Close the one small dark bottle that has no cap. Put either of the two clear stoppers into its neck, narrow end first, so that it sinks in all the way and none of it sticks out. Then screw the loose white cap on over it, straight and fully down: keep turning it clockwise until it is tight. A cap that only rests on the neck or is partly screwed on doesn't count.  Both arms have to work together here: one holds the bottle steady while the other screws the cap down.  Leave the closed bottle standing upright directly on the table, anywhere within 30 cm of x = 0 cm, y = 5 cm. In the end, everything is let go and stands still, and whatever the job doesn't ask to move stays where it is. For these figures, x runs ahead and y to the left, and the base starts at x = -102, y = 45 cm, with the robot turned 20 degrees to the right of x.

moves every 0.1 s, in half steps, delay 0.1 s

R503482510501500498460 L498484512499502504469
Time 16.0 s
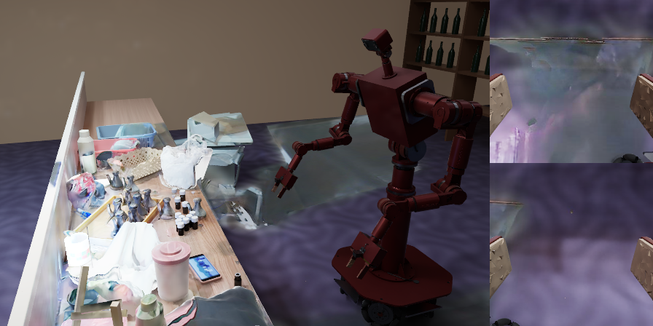C520 R544750814451585483464498593074e645679855 L611752625452586484468499595074e715679654 E500538

R510466514500502494460 L500470519497504509469
R513436530501502490478 L499448538498508516491
R517414542502502488494 L499430552496512522500
R519402549503504486500 L497422563495514526500
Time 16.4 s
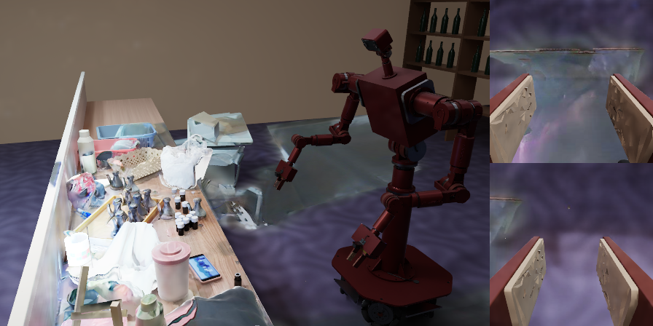C520 R546740820455588485466498594029e644679858 L609742632443581486472497596043e721678658 E500538

R522398552503504484500 L498418567495514526500
R520396552503504486500 L498416567495514526500
R518396551503504486500 L498414567495514526500
R517396553503504484500 L498416567495514526500
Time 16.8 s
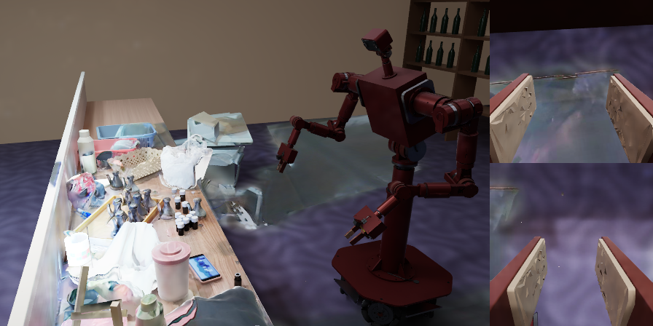C520 R550718832465593489469499595029e637677865 L607724646426567490483496598043e732675665 E500538

R517394553503504484500 L498416567496514528500
R517394553503504486500 L498416567496514528500
R517394553503504486500 L498416567495514526500
R517400548503504486500 L497420563496512524500
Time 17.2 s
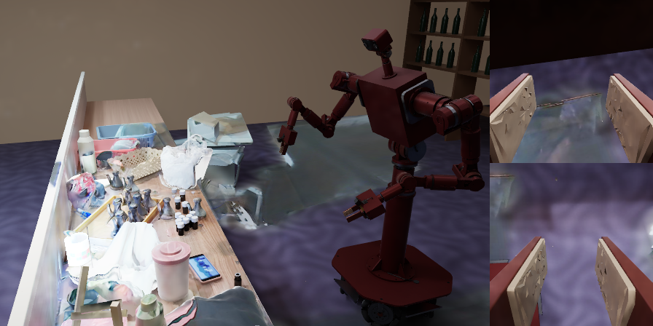C520 R554696844476597493473500596029e622672871 L606705661413549497494496600043e741671671 E500538

R514408545502504488500 L497426558496512524500
R510426537501502490500 L496442547495510520500
R509440529501502492500e451458538 L498454537497508514500
R507460517e470464538 L500470523497506509500e508496496
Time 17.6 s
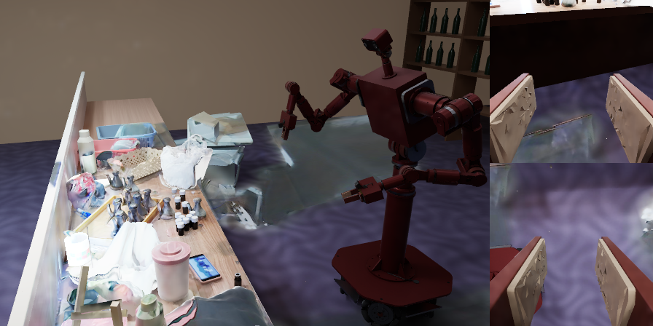C520 R557680852483598495475501597029e607665874 L605691672407536503502498600043e745668676 E500538

R504476512501498496500 L502482513498504506500
R503490503 L501496504
hold
R501502496
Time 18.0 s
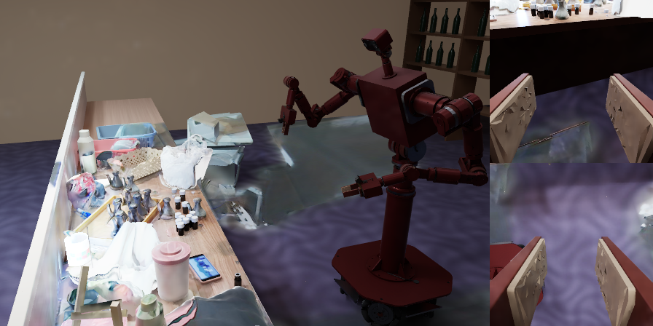C520 R558673855485599495476501597029e602660880 L605686676405531505505499600043e746667675 E500538

R501502496
R501502496
hold
B505501502
B509503503
B514504503
B517505504
B518505504
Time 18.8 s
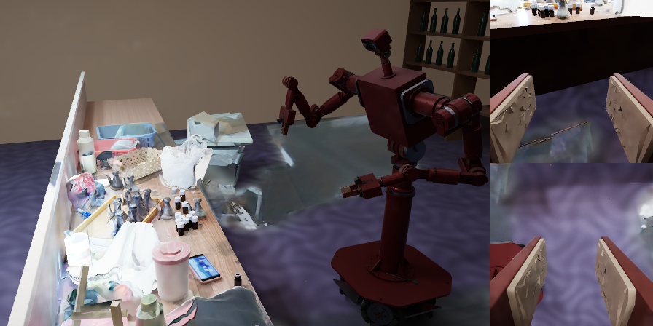C520 R556673853486599495475501597029e600660878 L604686674405531505505499600043e745667674 E500538

B518505504
B518505504
B518505504
B518505504
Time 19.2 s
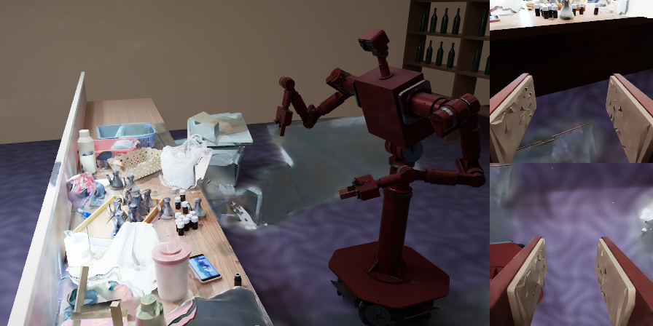C520 R551673850486599495475501597029e595660875 L600686671405531504504499600043e742667672 E500538

B519506504
B519506504
B519506504
B518505505
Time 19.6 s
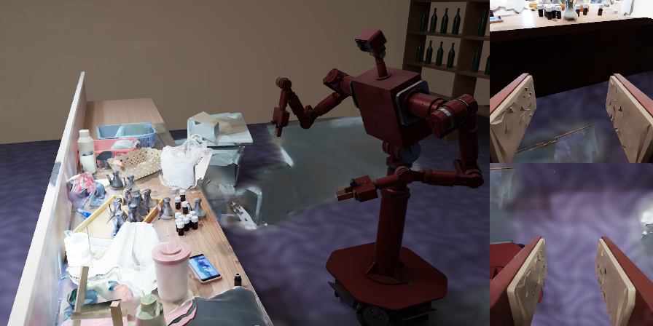C520 R546673846486599495474501597029e590660871 L597686667405531504503499600043e738667670 E500538

B518505505
B518505504
B518505504
B518506504
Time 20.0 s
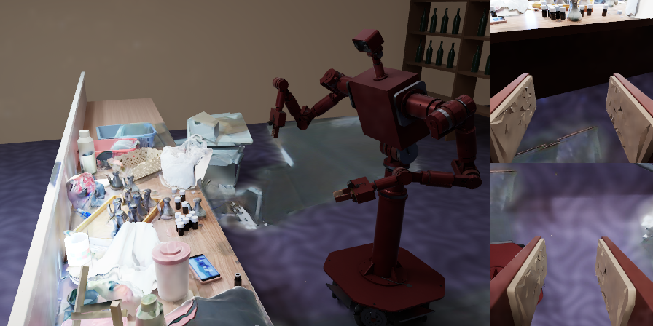C520 R541673842486599495473501596029e585660867 L594686664405531503503499600043e735667667 E500538

B518506504
B518506504
B518505504
B519505504
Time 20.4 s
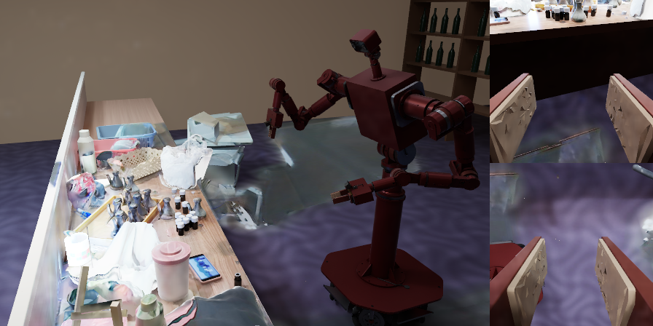C520 R537673838486599495472501596029e581660864 L591686660405531502502499600043e732667665 E500538

B519505504
B519505504
B518506504
B518506504
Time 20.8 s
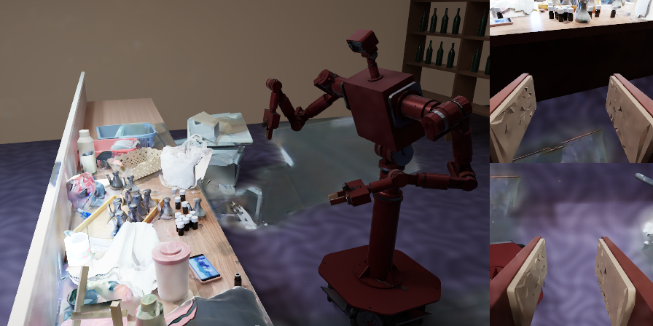C520 R532673834486599495472501596029e575660860 L587686656405531501501499600043e728667662 E500538

B518506504
B518505504
B518505504
B518505505
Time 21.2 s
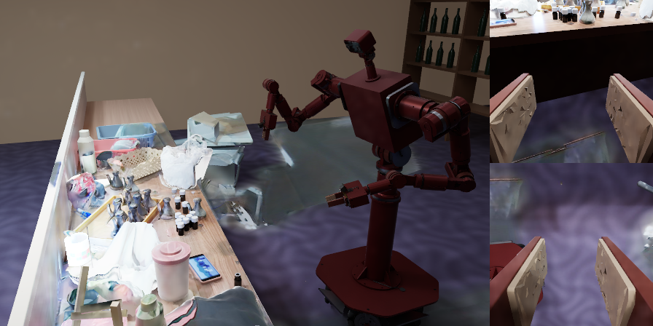C520 R528673829486599495471501596029e571660856 L584686653405531501500499600043e725667660 E500538

B518505504
B518505504
B519505504
B519506504
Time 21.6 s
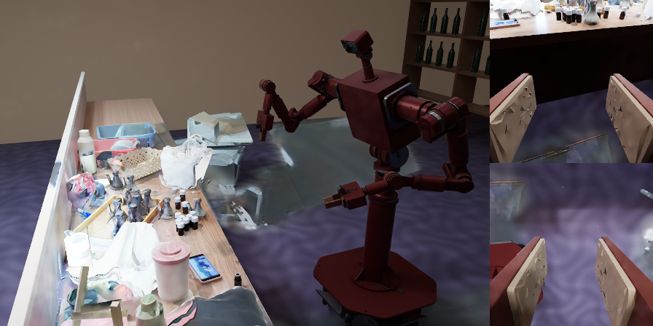C520 R523673825486599495470501595029e566660852 L581686649405531500499499600043e722667657 E500538

B519506504
B518506504
B518505505
B518505505
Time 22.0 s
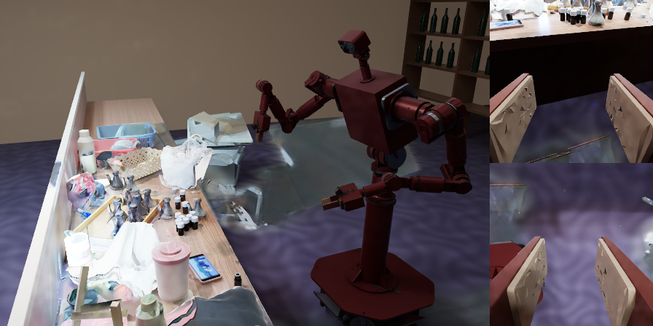C520 R518673821486599495469501595029e561660849 L578686645405531499499499600043e719667654 E500538

B518505504
B518505504
B518505504
B518505504
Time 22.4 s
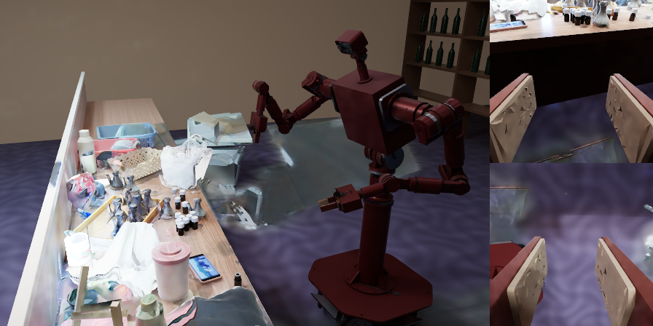C520 R514673817486599494468501595029e556660845 L575686642405531498498499600043e716667652 E500538

B519506504
B519506504
B519506504
B518505504
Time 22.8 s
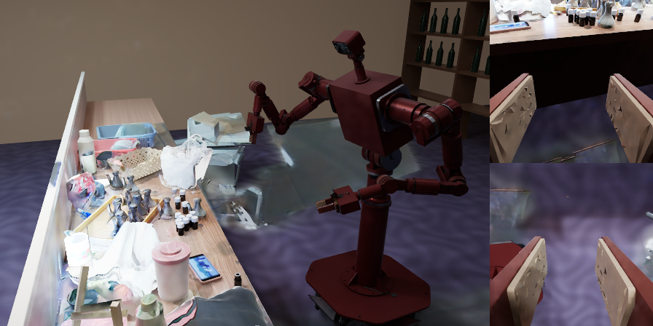C520 R509673813486599494468501595029e552660841 L572686638405531498497499600043e712667649 E500538

B518505504
B518505504
B518505504
B518506504
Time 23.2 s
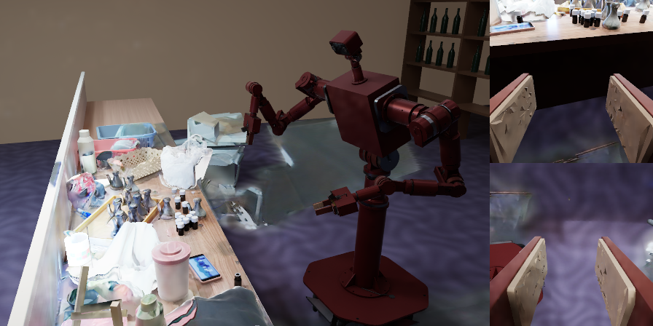C520 R505673808486599494467501594029e547660837 L569686634405531497496499600043e709667647 E500538

B518506504
B518506504
B519505504
B519505504
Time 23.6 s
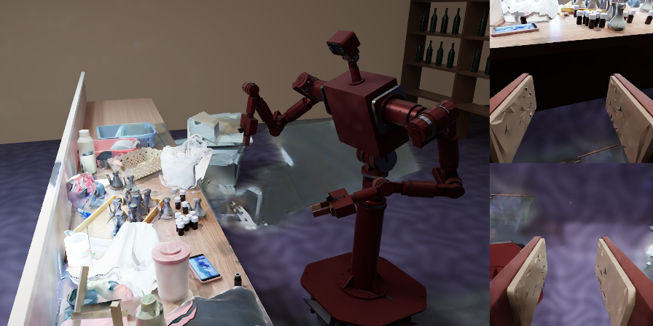C520 R501673804486599494466501594029e542660833 L566686630405531496495499600043e706667644 E500538

B519505504
B518505504
B518505504
B518505504
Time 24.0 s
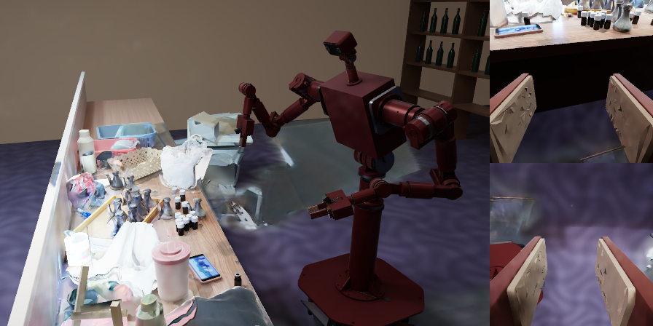C520 R496673800486599494465501594029e538660829 L563686626405531495495499600043e703667641 E500538

B518505504
B518506504
B519506504
B519506505
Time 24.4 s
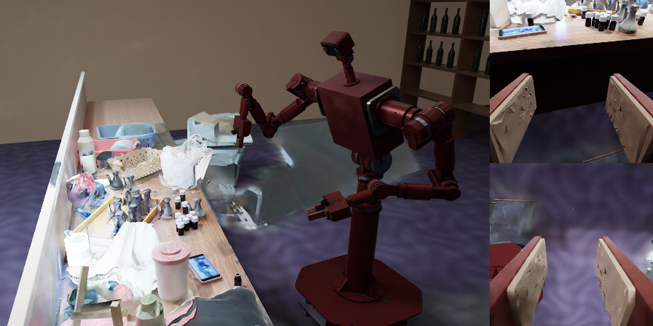C520 R492673795486599494465501594029e533660825 L560686623405531495494499600043e700667639 E500538

B519505505
B518505504
B518505504
B518505504
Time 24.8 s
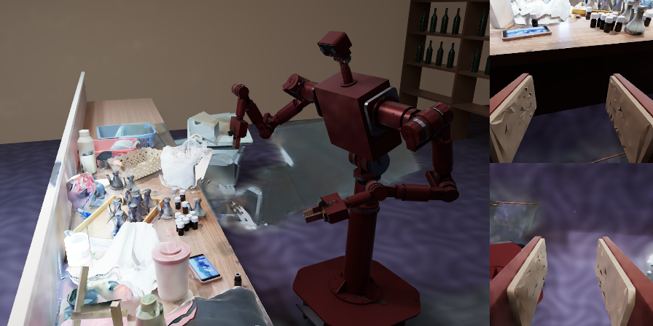C520 R488673791486599494464501593029e529660821 L557686619405531494493499600043e697667636 E500538

B518505504
B518505504
B518506504
B518506504
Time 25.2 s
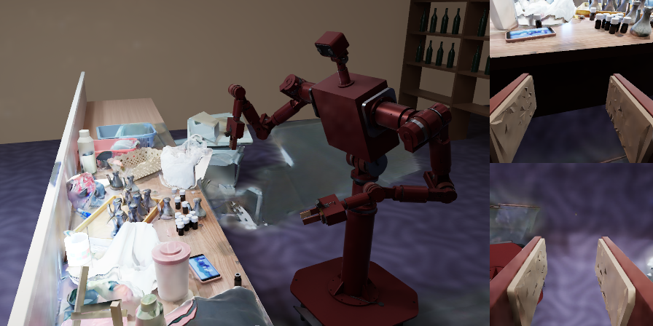C520 R484673787486599494463501593029e525660817 L554686615405531493492499600043e694667633 E500538

B519506504
B519505504
B519505504
B519505504
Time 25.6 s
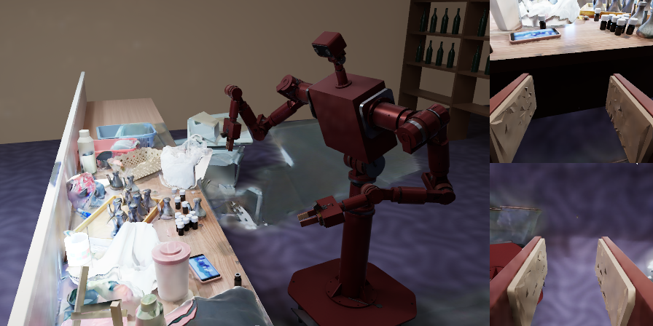C520 R479673782486599494462501593029e520660812 L551686611405531492491499600043e691667630 E500538

B518505504
B518505504
B518505504
B518505504
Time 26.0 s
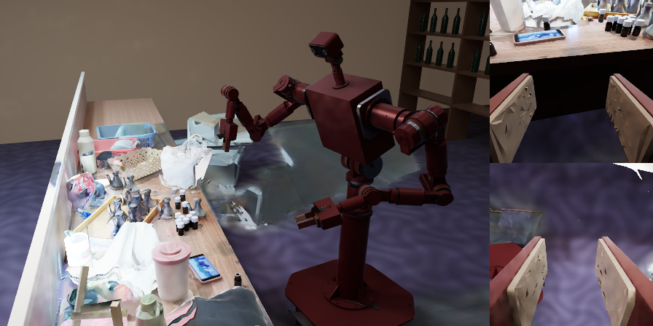C520 R475673777487599493462501592029e515660808 L548686607405531491491499600043e688667627 E500538

B518506504
B518506504
B518506504
B519505505
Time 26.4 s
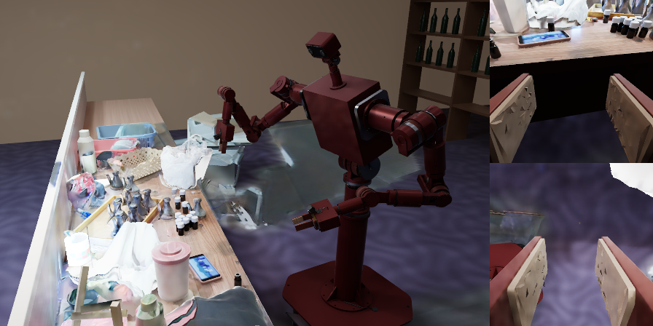C520 R471673773487599493461501592029e511660804 L545686603405531491490499599043e685667624 E500538

B519505505
B519505504
B518505504
B518505504
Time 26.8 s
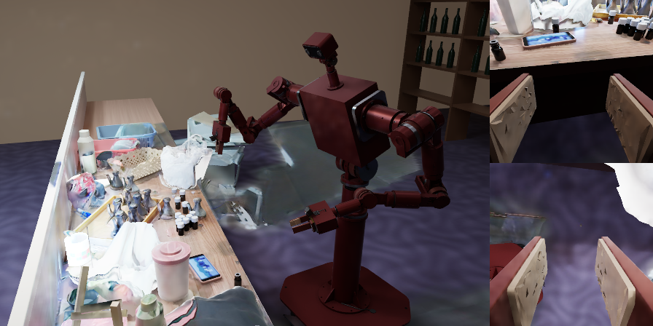C520 R467673768487599493460501592029e506660799 L543686599405531490489499599043e682667622 E500538

B518505504
B518505504
B519506504
B519506504
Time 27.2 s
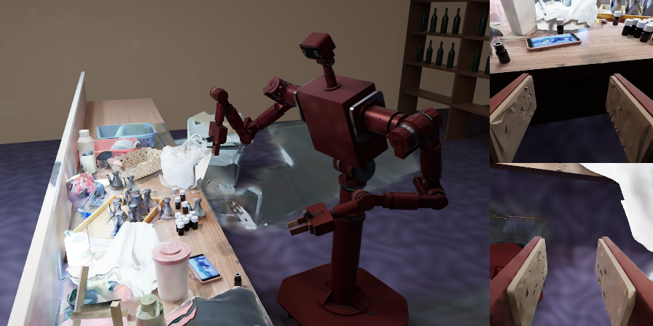C520 R463673763487599493460501591029e502660795 L540686595406531489488499599043e679667619 E500538

B519506504
B518505504
B518505504
B518505504
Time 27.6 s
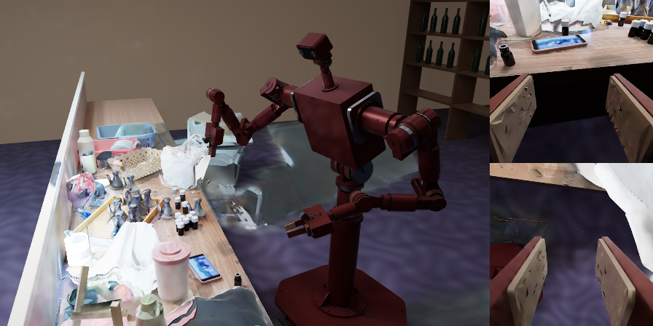C520 R458673759487599493459501591029e498660791 L537686591406531488487499599043e676667616 E500538

B518505504
B519505504
B519505504
B518505504
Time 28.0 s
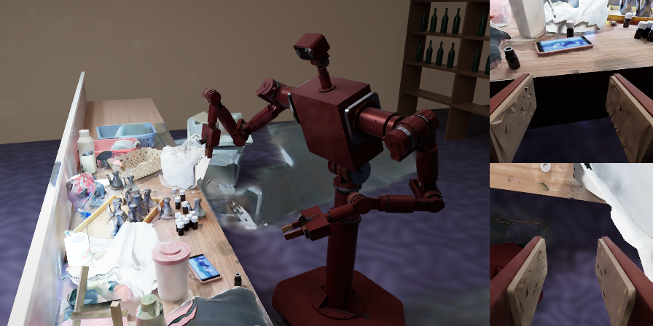C520 R454673754487599493458501591029e494660787 L534686587406531488487499599043e673667613 E500538

B518506504
B518506504
B518506504
B519505504
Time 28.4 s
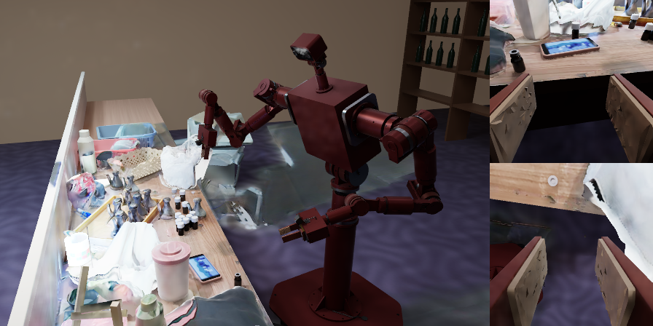C520 R451673749487599493457501590029e489660782 L532686583406531487486499599043e670667610 E500538

B519505505
B519505505
B518505504
B518505504
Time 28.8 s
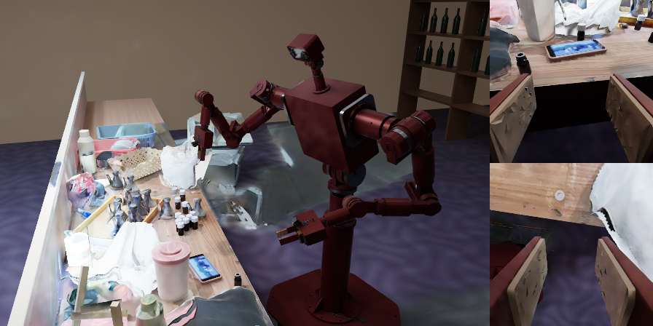C520 R446673744487599493457501590029e485660778 L529686578406531486485499599043e668667607 E500538

B518505504
B518505504
B519506504
B519506504
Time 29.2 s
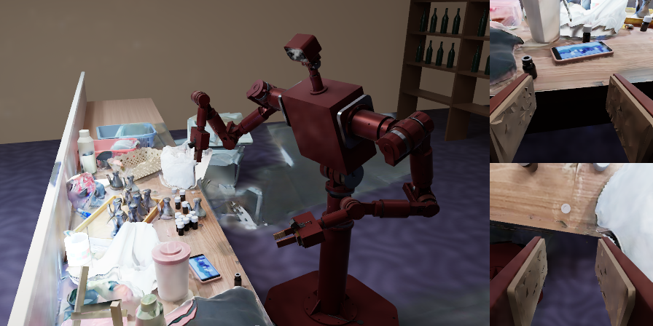C520 R443673740487599493456501590029e481660773 L527686574406531485484499599043e665667604 E500538

B519506504
B518505504
B518505504
B518505504
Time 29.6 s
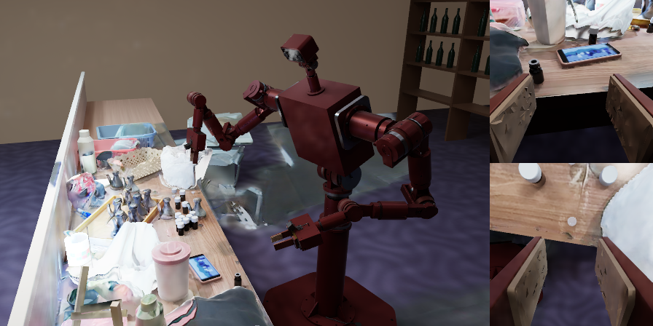C520 R439673735487599492455501589029e477660768 L524686570406531485483499599043e662667600 E500538

B518505504
B519505504
B519505504
B519505504
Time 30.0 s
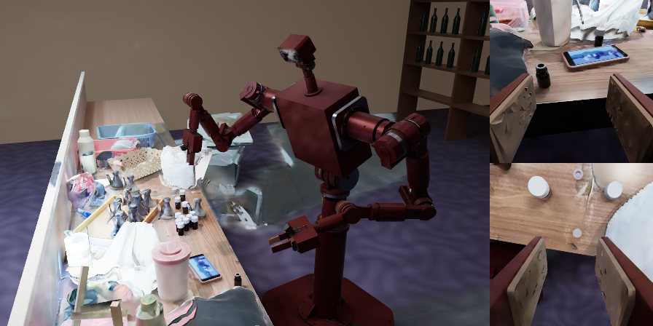C520 R435673730487599492454501589029e473660764 L522686566406531484483499598043e659667598 E500538

B518505504
B518506504
B518506504
B518506504
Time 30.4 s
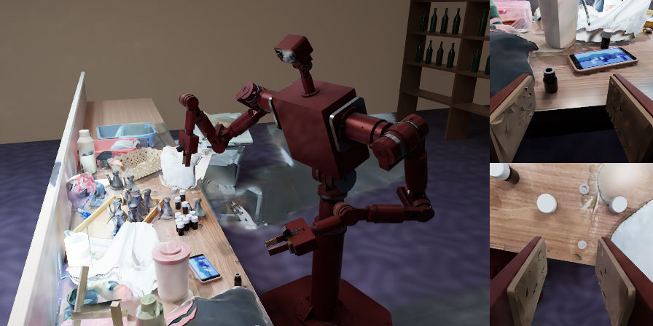C520 R431673725487599492454501589029e469660759 L519686562406531483482499598043e656667594 E500538

B519505504
B514504503
B509502502
hold
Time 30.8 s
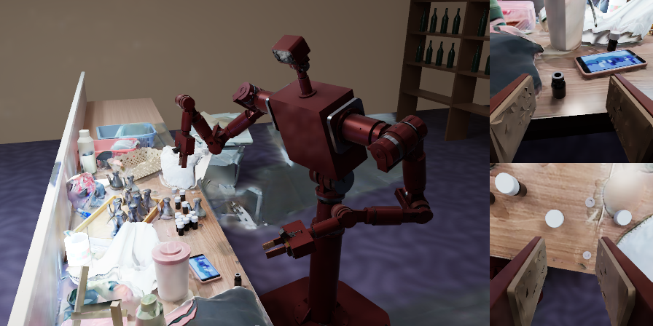C520 R428673721487599492453501588029e465660755 L517686558407531483481499598043e654668592 E500538

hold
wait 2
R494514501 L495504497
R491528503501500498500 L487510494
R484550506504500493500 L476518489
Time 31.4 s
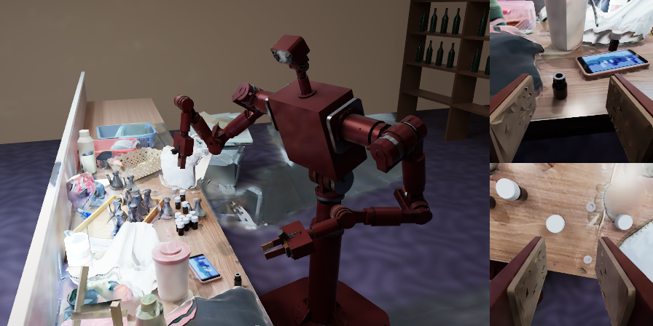C520 R426675720487599492453501588029e465660755 L516687557407531483481499598043e653668591 E500538

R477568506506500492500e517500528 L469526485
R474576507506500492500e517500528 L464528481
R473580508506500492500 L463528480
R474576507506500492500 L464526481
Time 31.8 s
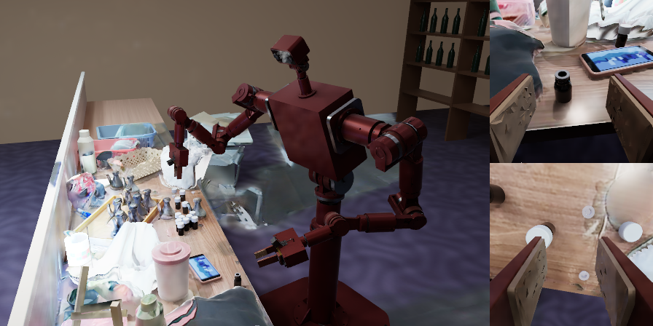C520 R421689721493600495453501588029e469661759 L510693554407531483481499598043e647672588 E500538

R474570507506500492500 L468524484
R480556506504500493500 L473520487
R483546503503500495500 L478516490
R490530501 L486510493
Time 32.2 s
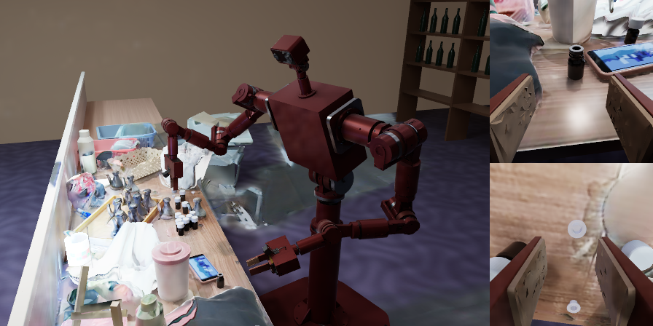C520 R417702722498600499453500588029e470662759 L504698551407531483481500598043e641674585 E500538

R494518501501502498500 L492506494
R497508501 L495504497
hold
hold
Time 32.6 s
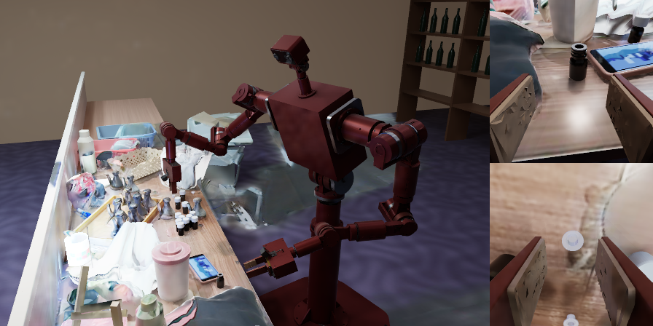C520 R415706723500600500453500589029e470663758 L502699550407531483481500598043e638675585 E500538

hold
R500504500 L490502501500494500495
R499506502 L480506501500490500495
R499510502 L463512505500486500500
R500514500 L452516504500480500500
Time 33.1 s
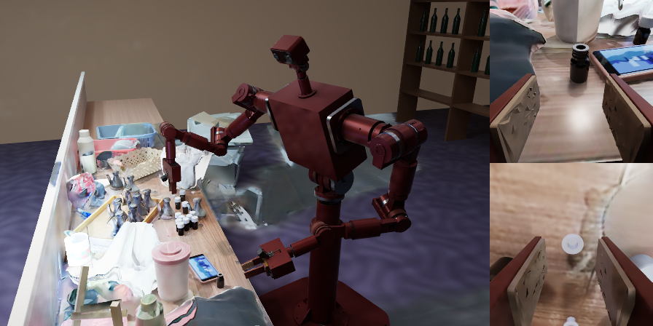C520 R415707723499600500454500589029e470663758 L499701550408531478476499597038e633674591 E500538

R502516501 L442516507500478500500
R502516501 L439518505502476501500
R500514500 L440524496496486499500
R500514500 L434526490493494500500e448522449
